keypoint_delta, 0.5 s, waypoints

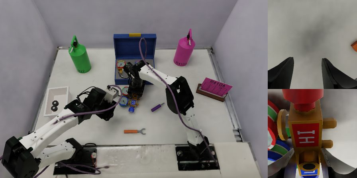R 11 892 494, -2 100 8, 97 4 -23, 30. L -125 828 362, 42 80 42, 79 -10 -61, 35. Camera 939, 0 85 52, 100 0 0

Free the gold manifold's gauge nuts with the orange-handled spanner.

R507480485492503489526497482 L500500502496500501504500495
